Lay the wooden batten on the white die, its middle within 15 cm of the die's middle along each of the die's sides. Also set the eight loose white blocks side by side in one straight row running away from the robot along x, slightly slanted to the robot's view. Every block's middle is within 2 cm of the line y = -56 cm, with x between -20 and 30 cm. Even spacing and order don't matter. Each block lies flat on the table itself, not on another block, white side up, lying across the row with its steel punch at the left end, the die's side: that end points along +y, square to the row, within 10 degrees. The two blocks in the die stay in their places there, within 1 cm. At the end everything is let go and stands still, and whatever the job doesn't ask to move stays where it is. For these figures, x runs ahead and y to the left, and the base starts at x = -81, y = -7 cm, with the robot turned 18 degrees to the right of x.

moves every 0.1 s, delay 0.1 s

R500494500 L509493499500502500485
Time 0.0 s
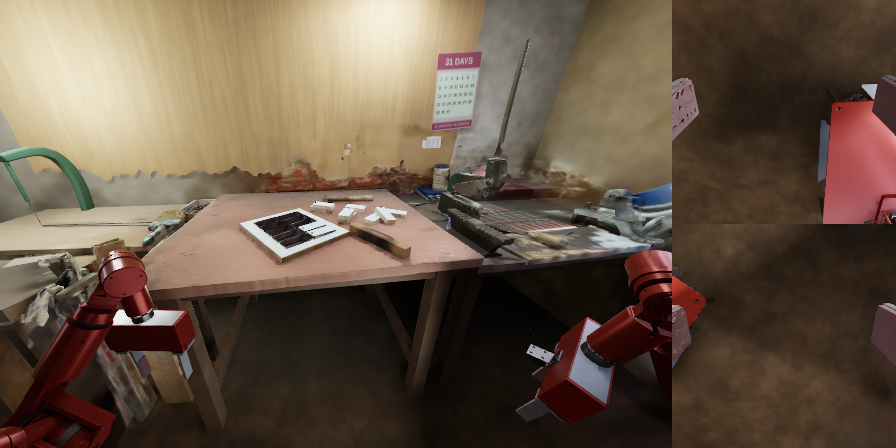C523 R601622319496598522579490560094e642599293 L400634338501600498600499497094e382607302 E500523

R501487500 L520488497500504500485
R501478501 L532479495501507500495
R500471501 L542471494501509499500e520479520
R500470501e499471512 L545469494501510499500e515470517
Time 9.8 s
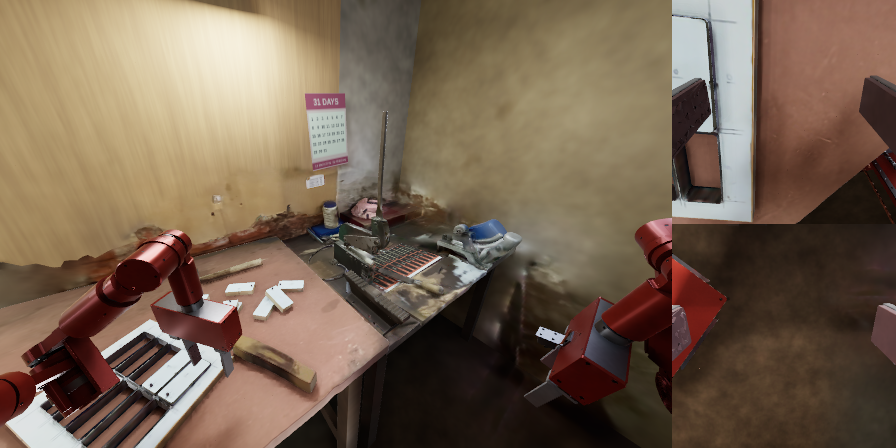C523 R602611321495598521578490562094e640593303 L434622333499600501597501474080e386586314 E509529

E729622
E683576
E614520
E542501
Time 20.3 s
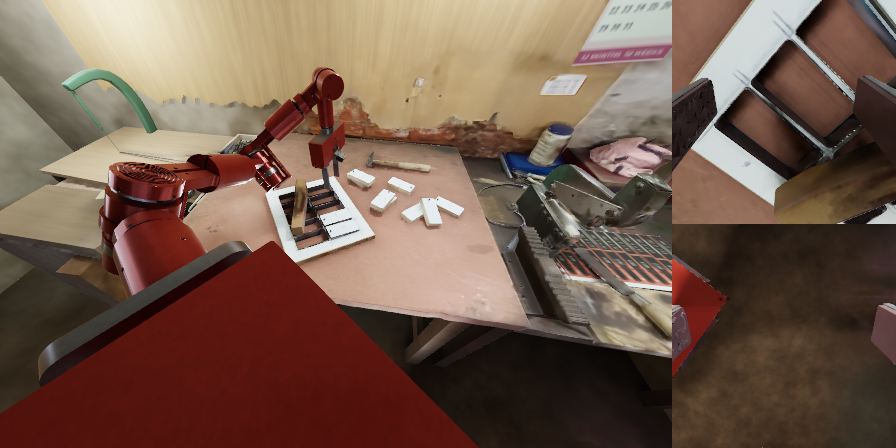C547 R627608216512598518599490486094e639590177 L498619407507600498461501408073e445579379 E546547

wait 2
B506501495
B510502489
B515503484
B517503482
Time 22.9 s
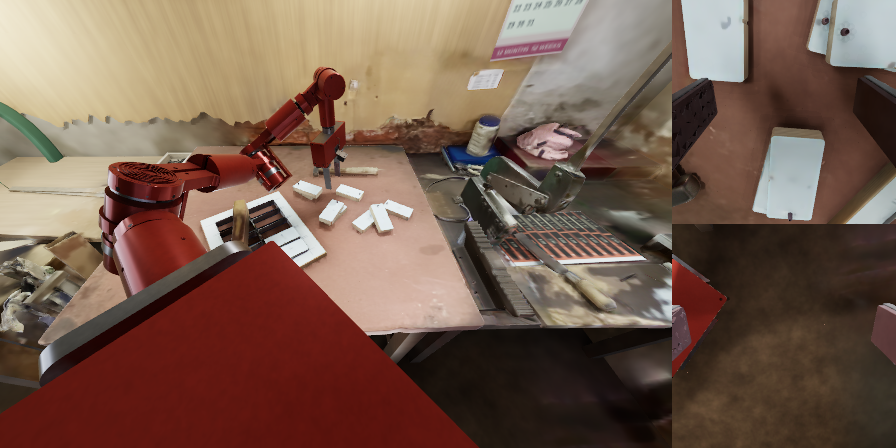C548 R627606220513598518598490484094e639588180 L501617412507600497460501408073e448577385 E546547

B518503480
B517503480
B517503481
B517503481
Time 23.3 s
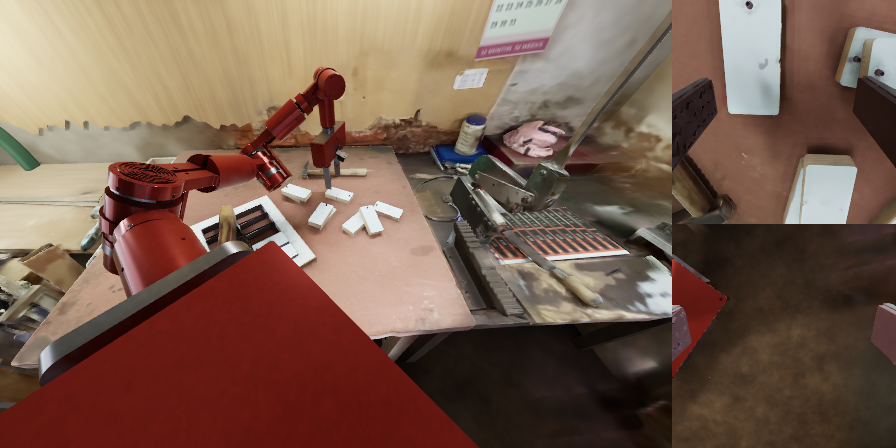C547 R628607218513598518598490484094e640589178 L503619410507600497460501408073e450578383 E546547

B518503481
B513503486
B508502491
hold
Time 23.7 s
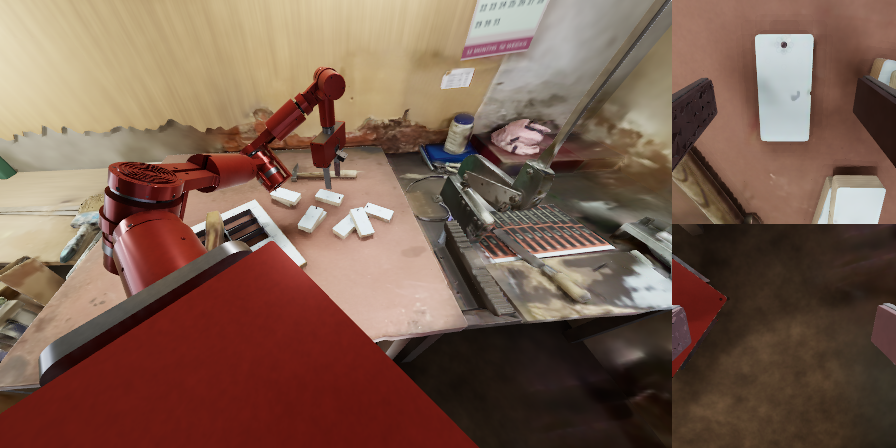C547 R628606218512598518599490486094e640588179 L498617408507600498462501408073e445577380 E546547

hold
hold
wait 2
L496508501
L493516501501500502500
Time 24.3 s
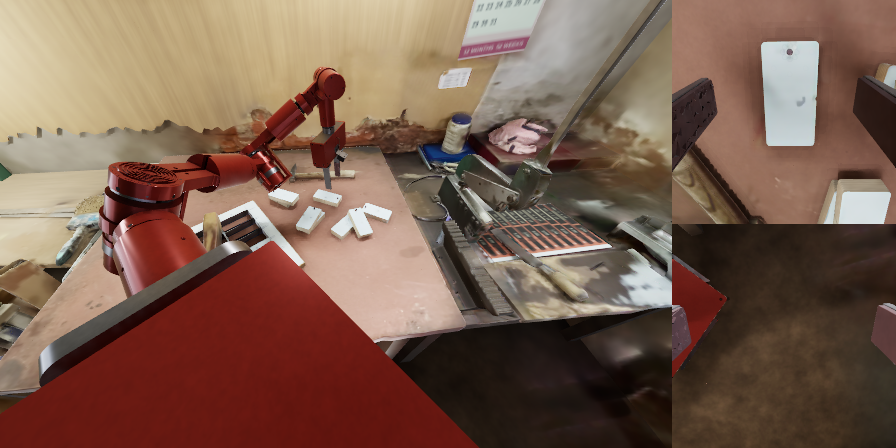C547 R627606219512598518599490487094e640588179 L496620408507600498462500407073e443580379 E546547

L488531502502500505500
L484543503502499507500
L489537501501499505500
L497525500
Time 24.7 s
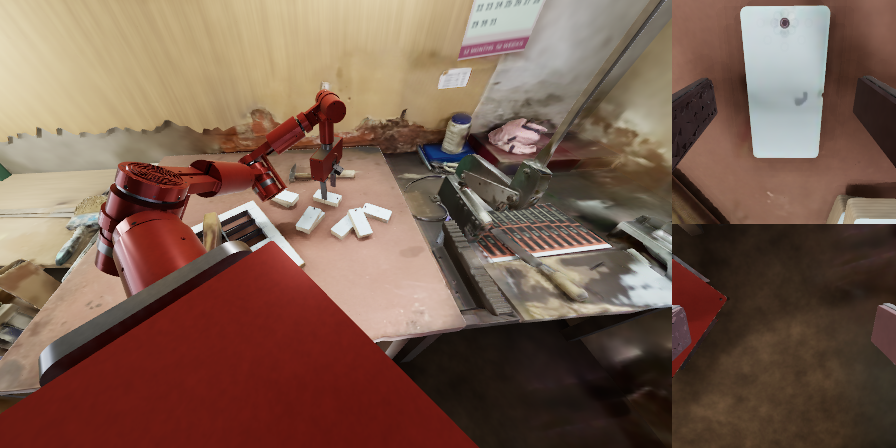C547 R627606219512598518599490487094e640588179 L491635408500600500463500407073e441585377 E546547

L500517500
L500512499
L500506500500500500460
L500501500500500500460
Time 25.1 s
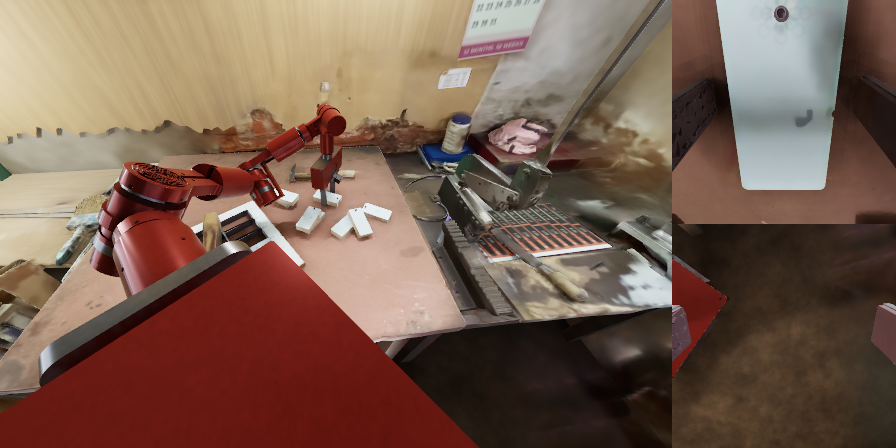C547 R627606219512598518599490487094e640588179 L491639408500600500464500407053e440588376 E546547

L500499500500501500460
L500500500500501500460
L500500500500500500460
L500499500500500500460
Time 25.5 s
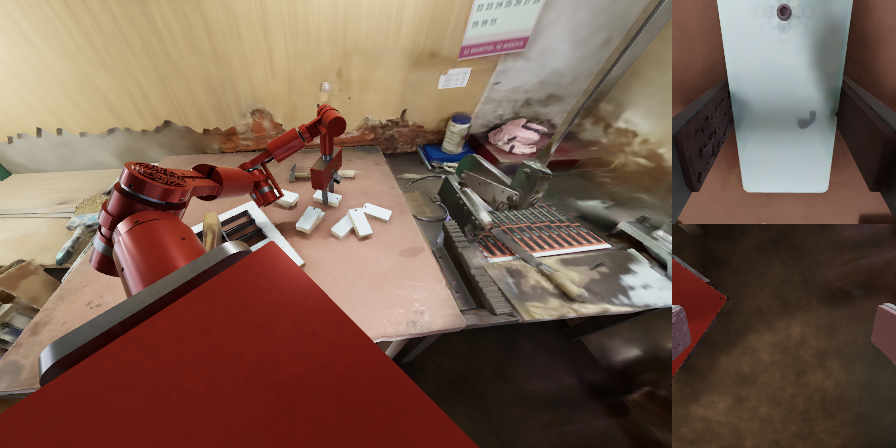C547 R627606219512598518599490487094e640588179 L491639408500600500463500407049e440588376 E546547

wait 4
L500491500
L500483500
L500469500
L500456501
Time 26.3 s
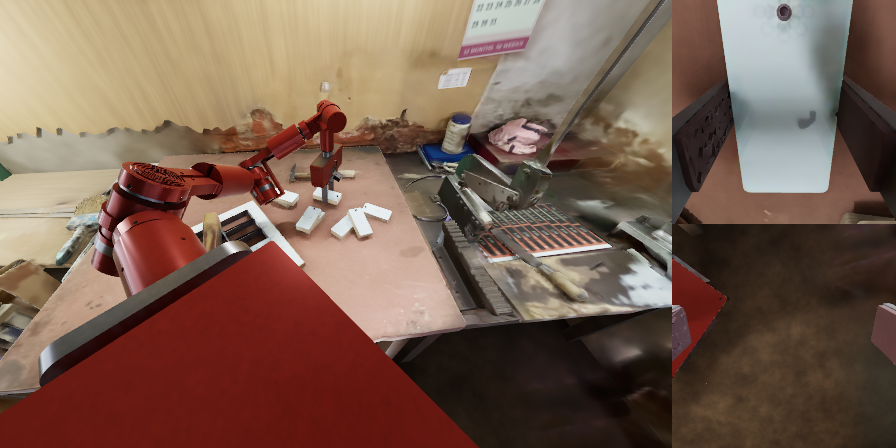C547 R627606219512598518599490487094e640588179 L491630408499600500462500407049e441584378 E546547

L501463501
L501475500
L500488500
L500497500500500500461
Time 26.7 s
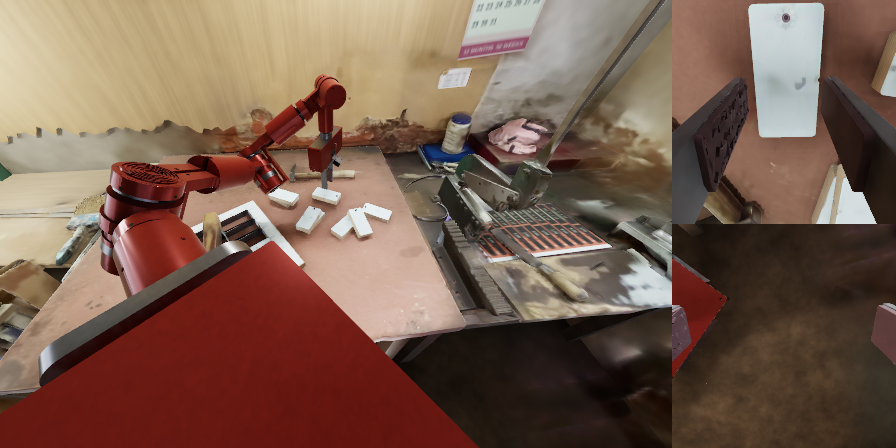C547 R627606219512598518599490487094e640588179 L491620409500600501463501407019e443579379 E546547

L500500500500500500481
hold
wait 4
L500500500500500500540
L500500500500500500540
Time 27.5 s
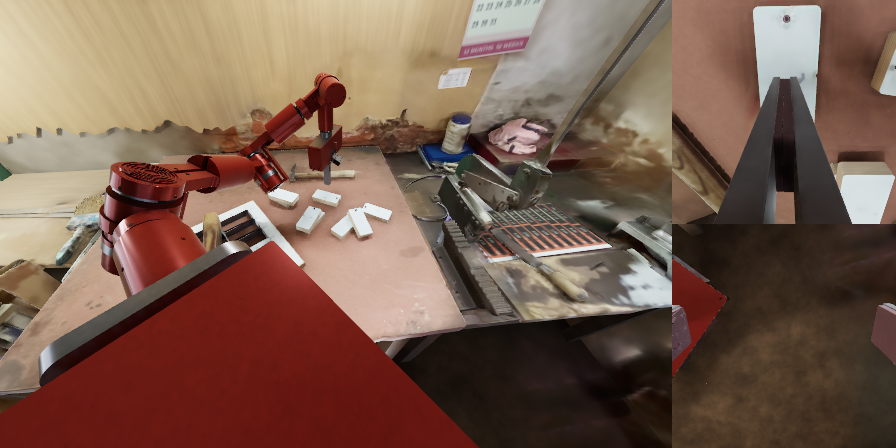C547 R627606219512598518599490487094e640588179 L491621409500600501463501407013e443578379 E546547

L500500500500500500540
L500499500500500500540
L500499500500500500524
L500500500500500500506
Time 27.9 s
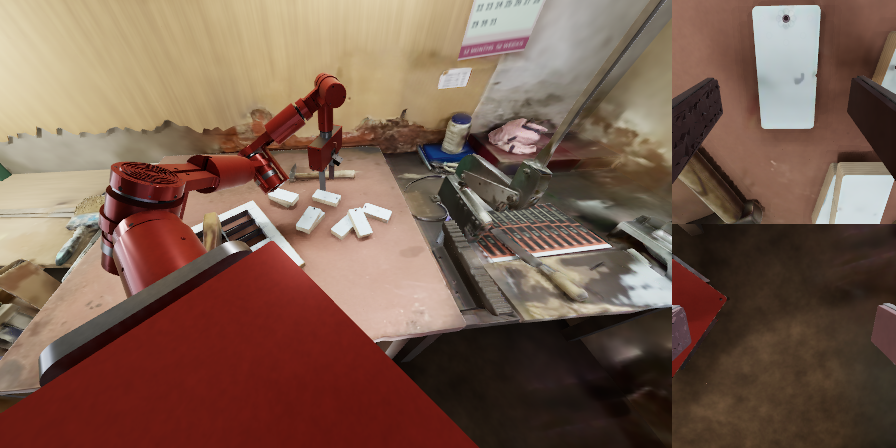C547 R627606219512598518599490487094e640588179 L491621409500600501463500407073e443579379 E546547

hold
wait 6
L499507500
L498514500
L497527500
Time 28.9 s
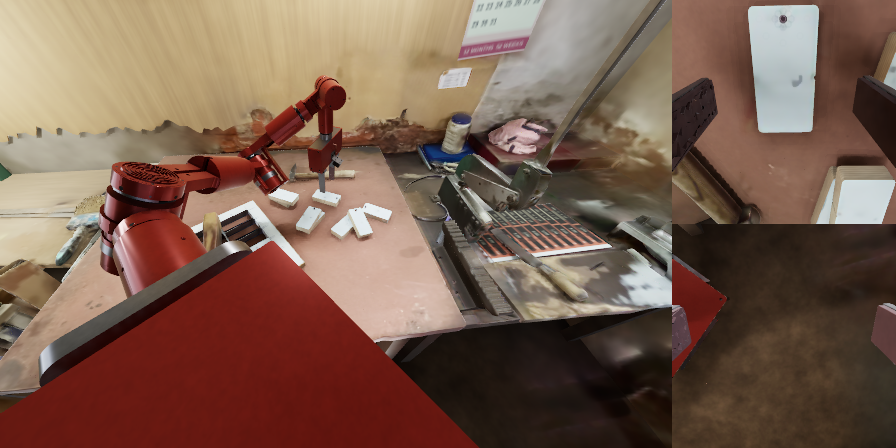C547 R627606219512598518599490487094e640588179 L491626408500600500463500407073e441582378 E546547

L497537500500499500500
L498530499
L499520499
L500514500
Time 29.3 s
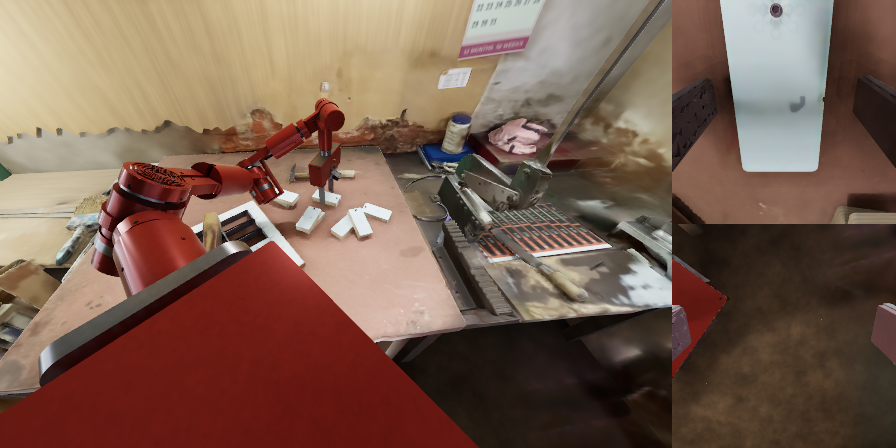C547 R627606219512598518599490487094e640588179 L490637408500600500464500407073e439587377 E546547

L500511500
L500505500500500500460
L500501500500500500460
L500500500500500500460
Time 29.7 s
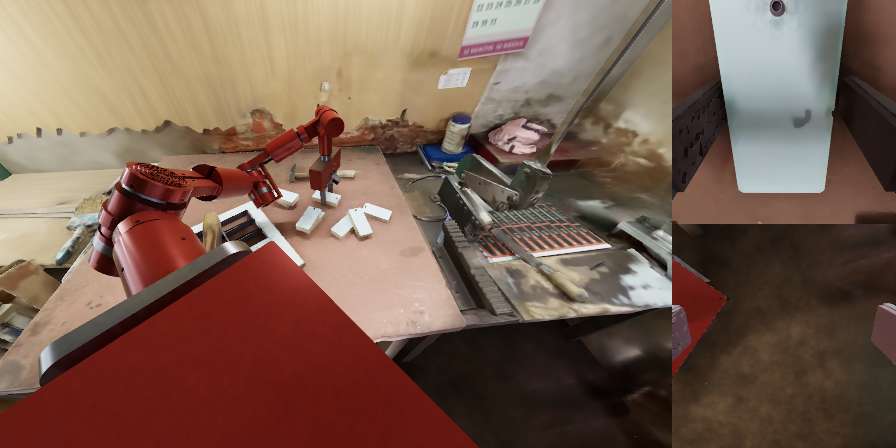C547 R627606219512598518599490487094e640588179 L490639408500600500464500407048e439589376 E546547

L500499500500500500460
L500499500500500500460
L500500500500500500460
hold
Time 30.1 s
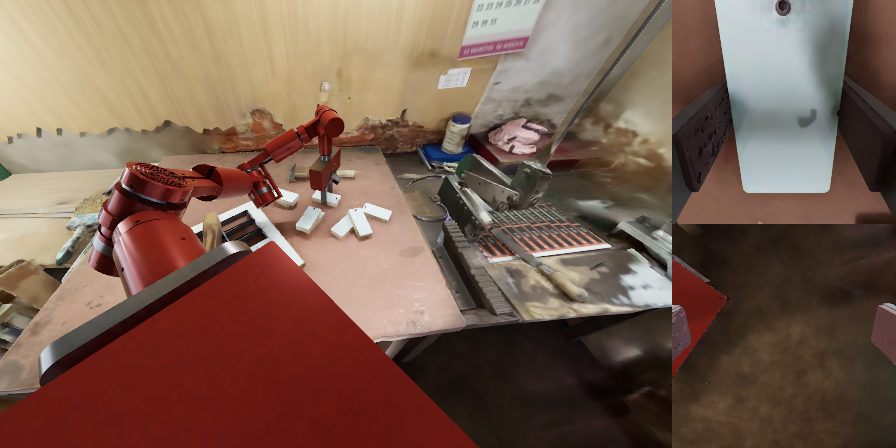C547 R627606219512598518599490487094e640588179 L490639408500600500464500407049e439587376 E546547

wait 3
L500491500
L500483500
L500468500
L500455500
L501463501
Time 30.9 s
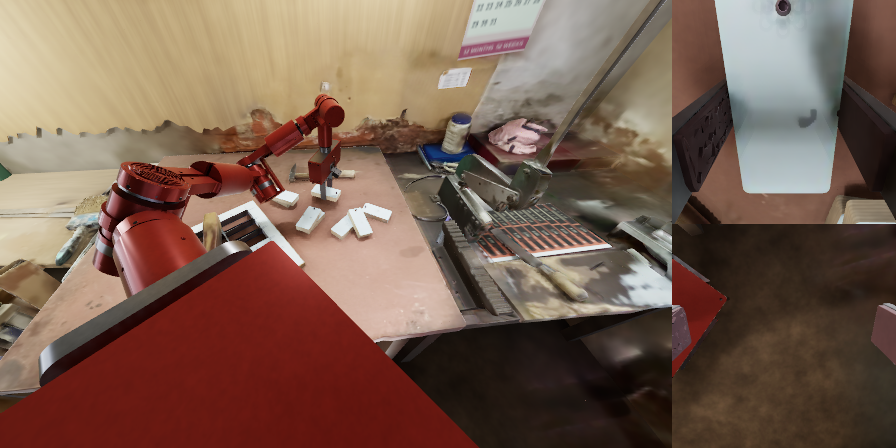C547 R627606219512598518599490487094e640588179 L490627408499600500463500407049e440584378 E546547

L501475501
L500488500
L500496500
hold
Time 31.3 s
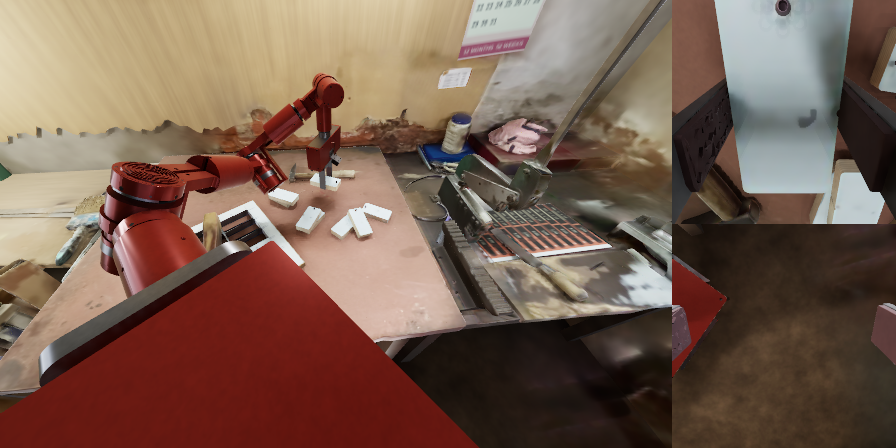C547 R627606219512598518599490487094e640588179 L490621409500600501464501407049e442579379 E546547

hold
L503500491
L507500483500502500490
L514500465500512500490
L520500449500521500490
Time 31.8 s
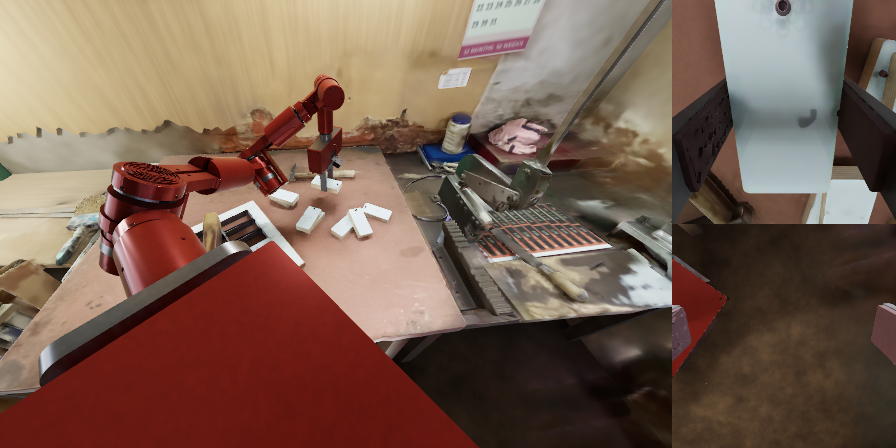C547 R627606219512598518599490487094e640588179 L493621401500600501457501410049e444581378 E546547

L521501445500533500490
L521500446500542500490
L521500447500544500490
L520500447500545500490
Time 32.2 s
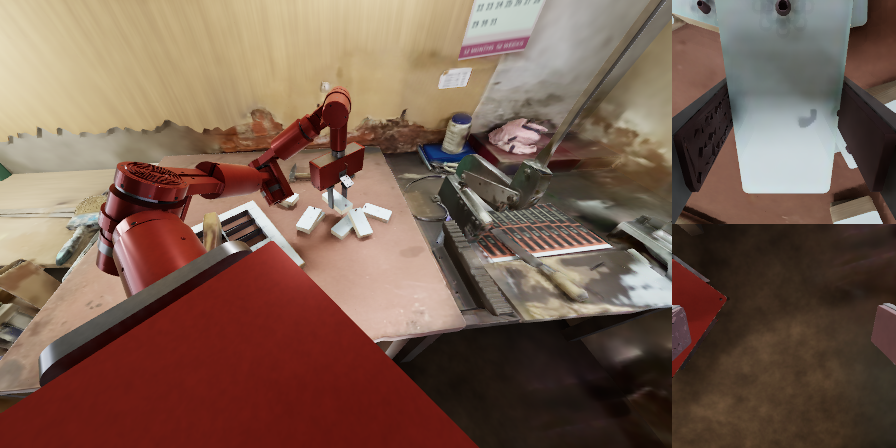C547 R627606219512598518599490487094e640588179 L504621374500600501410501455049e453586375 E546547

L520500448500544500490
L521500448500544500490
L521500448500544500490
L521499447500545500490
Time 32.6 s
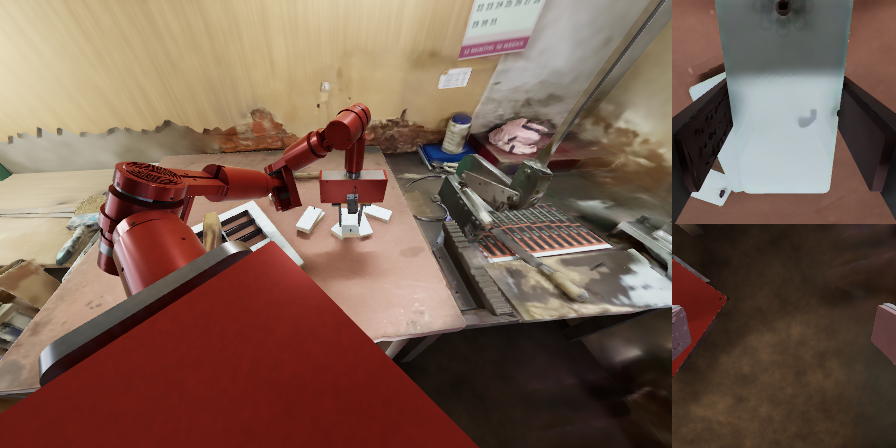C547 R627606219512598518599490487094e640588179 L511622355500600501401500513048e463586371 E546547

L520499448500544500490e533494486
L521499448500544500490e535495481
L521499448500545500490
L521499447500544500490
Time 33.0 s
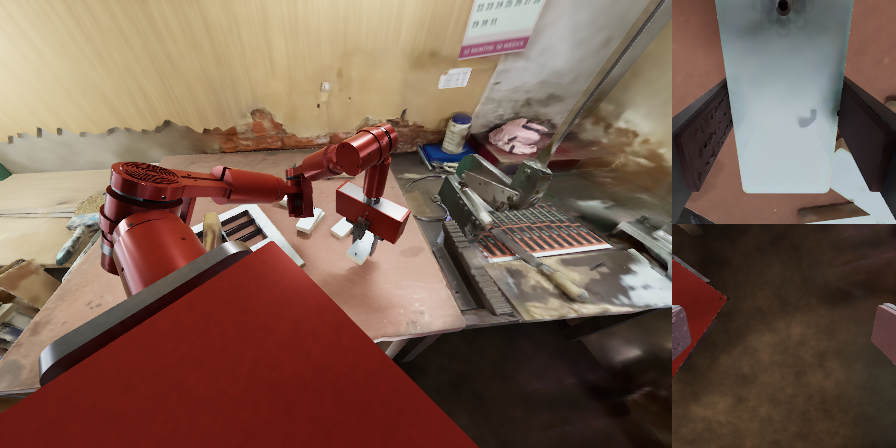C547 R627606219512598518599490487094e640588179 L521622333500600501432499574048e478586362 E546547

L522507444500537500490
L523515442500530500490e534516455
L514530465500517500490e513531465
L505543485499505500490
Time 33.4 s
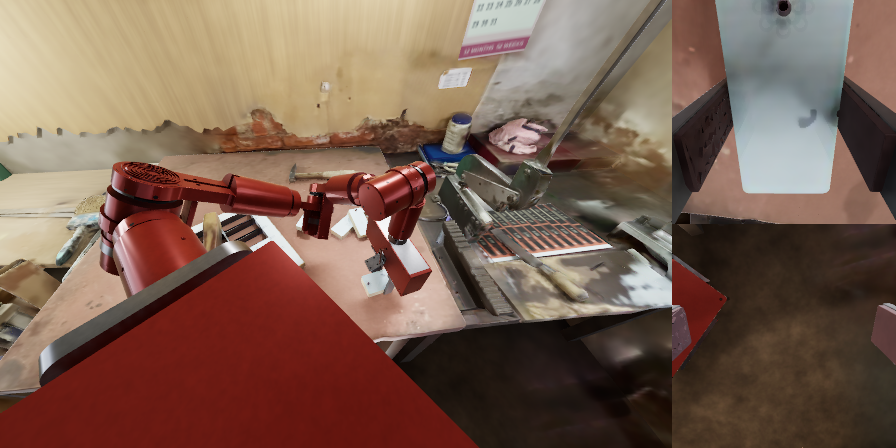C547 R627606218512598518599490487094e640588179 L530629311501600501471500596048e489590350 E546547

L500533496
L499518499e493522488
L500508501500501500514e497516488
L499502499500500500511
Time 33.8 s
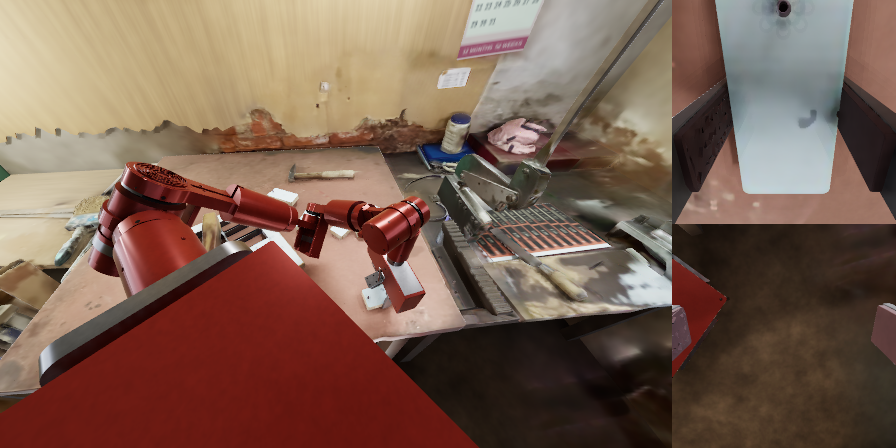C547 R627606219512598518599490487094e640588179 L530639311500600501472499596057e487599345 E546547

L500499500500500500506
hold
hold
hold
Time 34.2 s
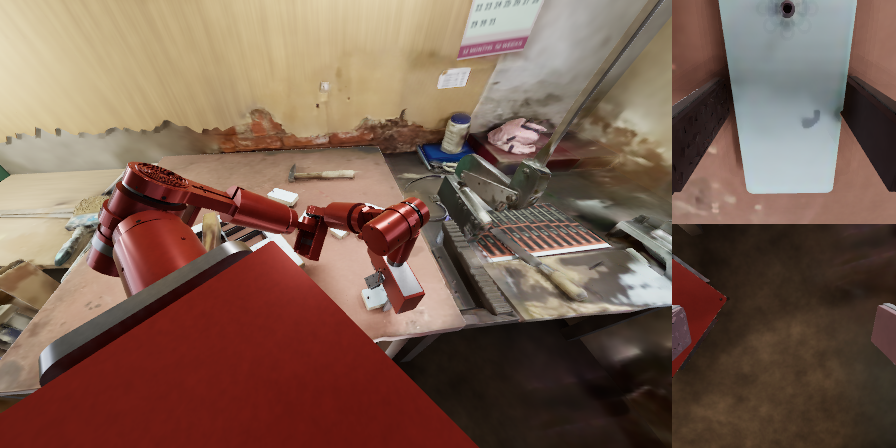C547 R627606219512598518599490487094e640588179 L530639311500600501472499596059e488598345 E546547

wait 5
L500491500
L500482500
L501466504500495500500
L502453507500489500500e518475498
L506465516498474501500e509478505
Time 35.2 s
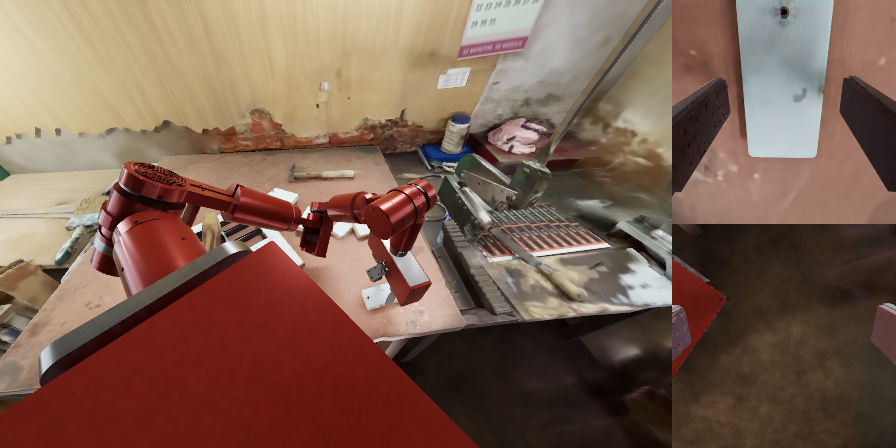C547 R627606219512598518599490487094e640588179 L530626313500600500464500593059e491594345 E546547

L508479524497461502500
L508488524496458501514
L508493522496457501514e491490518
L508496521496457501505e489490521
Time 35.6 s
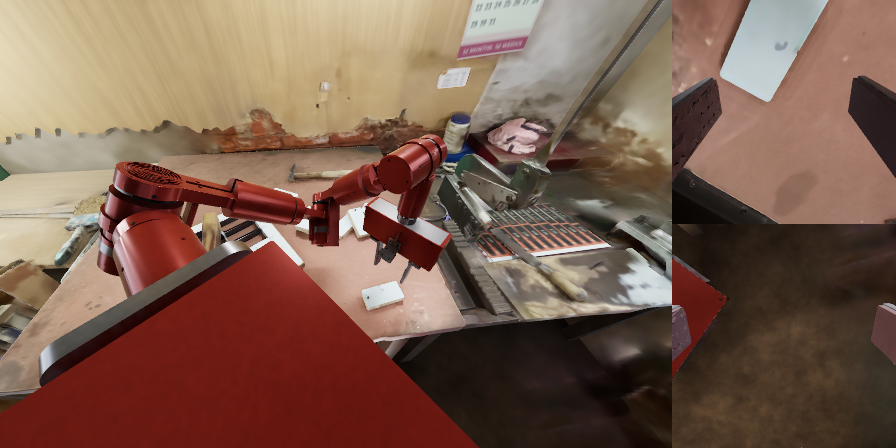C547 R627606219512598518599490487094e640588179 L534619323500600493412503547073e491589348 E546547

L507497522496458500500
L506497522496457499500
L505498521497457499500
L504498521497457498500e487504510
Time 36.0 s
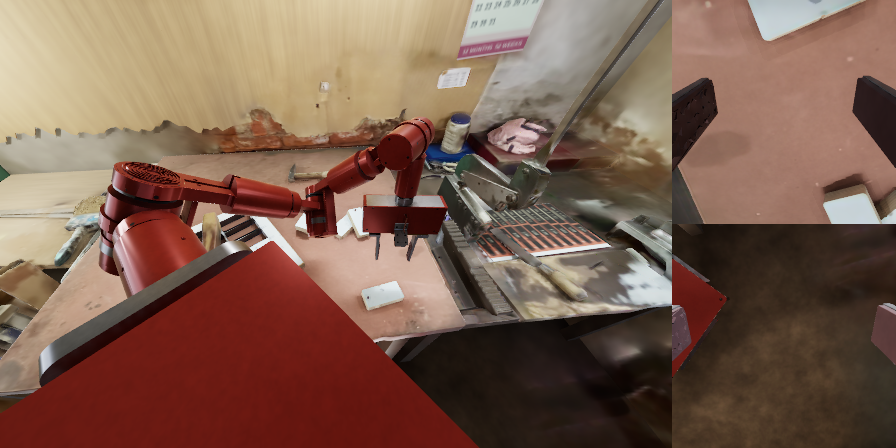C547 R627606219512598518599490487094e640588179 L536618331507599490401506489073e487589353 E546547

L503498521497457497500e486504511
L502497522498457497500
L501498522498458497500
L499498522498457496500
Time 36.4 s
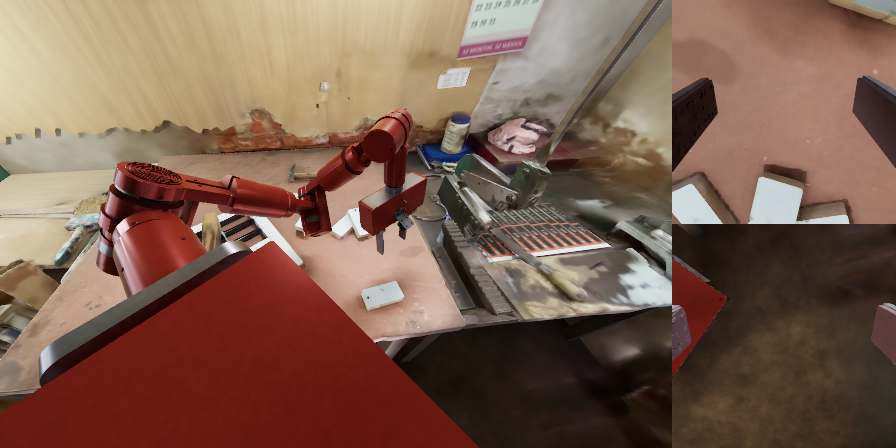C547 R627606219512598518599490487094e640588179 L537618342518598496436509424073e483593354 E546547

L498498521499457496500
L497498520500457496500e495507499
L496498520501457496500e496505500
L494498520502458496500
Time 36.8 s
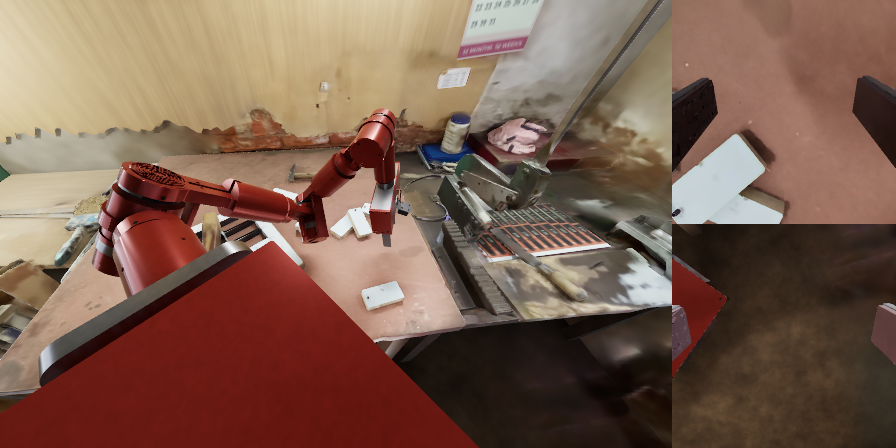C547 R627606219512598518599490487094e640588179 L535617351523597510498511401073e482597352 E546547

L493498519502458496500
L492497518502457497500
L491497517503457497500e507498495
L490498516503458498500e507495497
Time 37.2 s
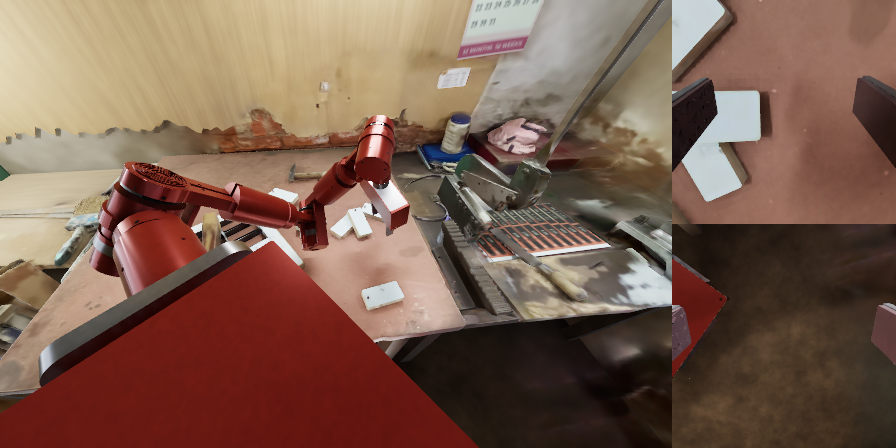C547 R627606219512598518599490487094e640588179 L532616357518595525554512416073e484598348 E546547

L488498516504458499500
L487497516504457499500
L488497513504458499500
Re500500500 L493498508503476500500e507495496
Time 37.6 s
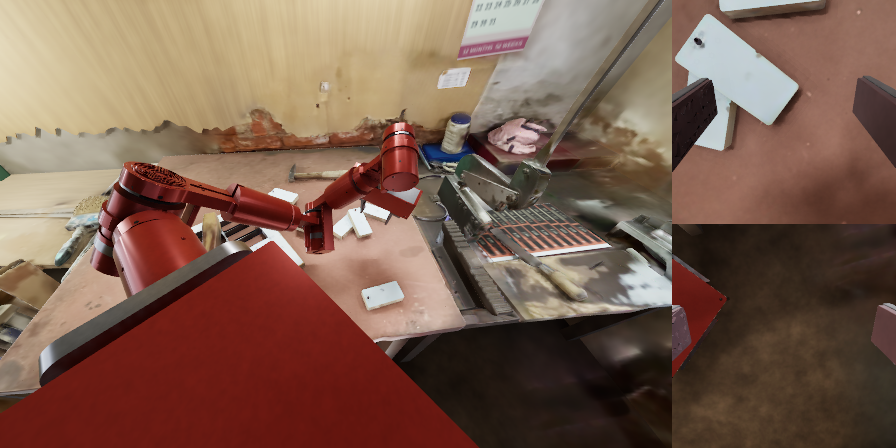C547 R627606219512598518599490487094e640588179 L526615365498593536594514468073e488597345 E546547

Re500500500 L499499501500495500500e502498498
Re500500500 Le503501494
Re500500500 Le503503492
L494498506502481501500
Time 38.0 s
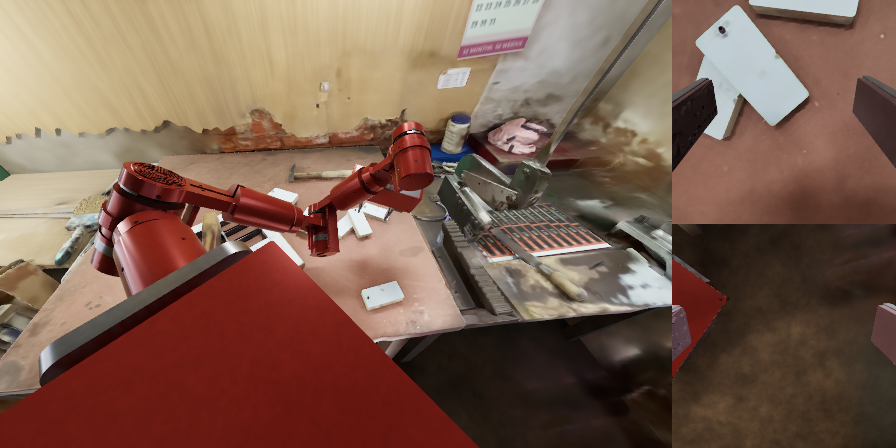C547 R627606219512598518599490487094e640588179 L526615366494593537597515479073e491596342 E546547

Re500500500 L494498506502481501500e507497492
Re500500500 L498498501501495500500e505501491
Re500500500 Le503503491
Re500500500 Le503503491
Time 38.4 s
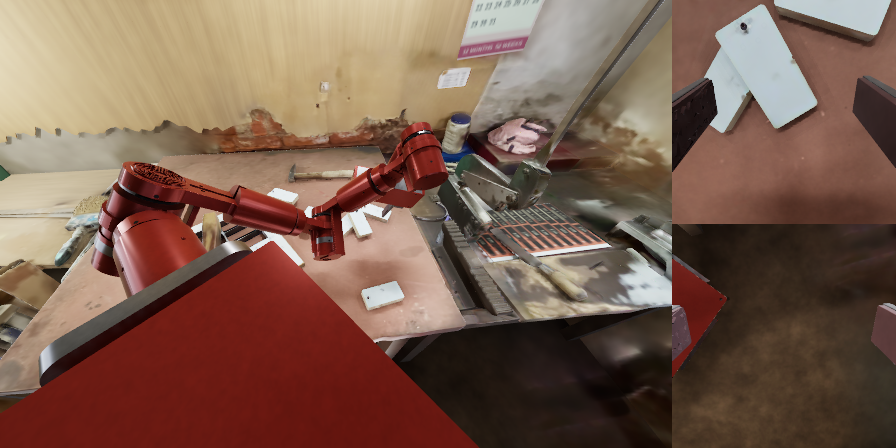C547 R627606219512598518599490487094e640588179 L525615367490592537598515490073e493596340 E546547

L494499506501481500500
Re500500500 L494499506501481500500e508495491
Re500500500 L498499501500496501500e505500490
Re500500500 Le504502490
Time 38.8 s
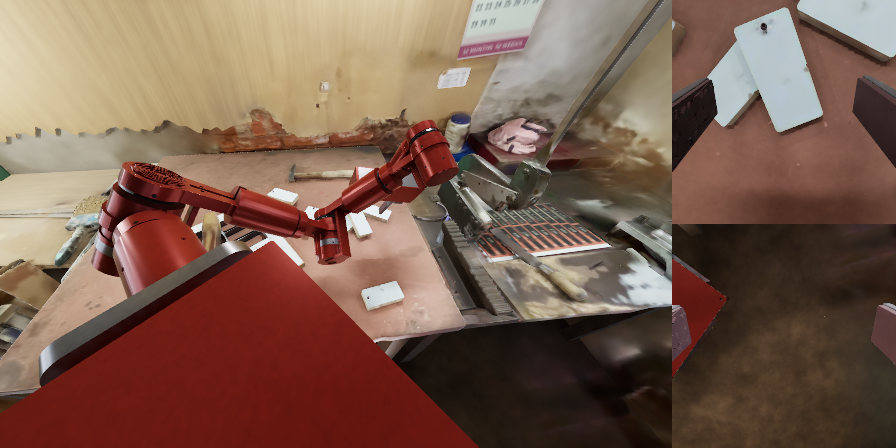C547 R627606219512598518599490487094e640588179 L523614368483592536599515507073e495595336 E546547

Re500500500 Le504502490
L492499510501481501500
Re500500500 L492499510501481501500e507492495
Re500500500 L498499502500496501500e505498491
